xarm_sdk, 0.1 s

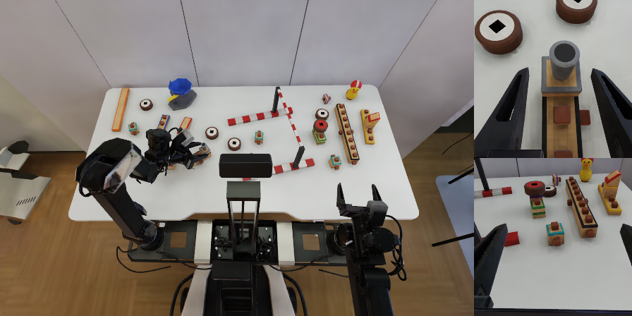R 120 -334 133, 100 -2 -1, -2 -100 -4, 96. L 290 159 53, 50 -71 -49, -82 -58 -1, 53. Camera -173 1 859, 47 3 -88, 3 -100 -2
right.set_servo_cartesian([119.5, -333.7, 133.0, -101.8, -87.7, -79.4])
right.set_gripper_position(850)
left.set_servo_cartesian([290.3, 158.9, 53.0, -179.3, -60.6, -55.5])
left.set_gripper_position(464)

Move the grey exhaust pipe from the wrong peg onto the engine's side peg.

left.set_servo_cartesian([290.6, 158.0, 50.8, -179.5, -60.5, -55.3])
left.set_gripper_position(94)
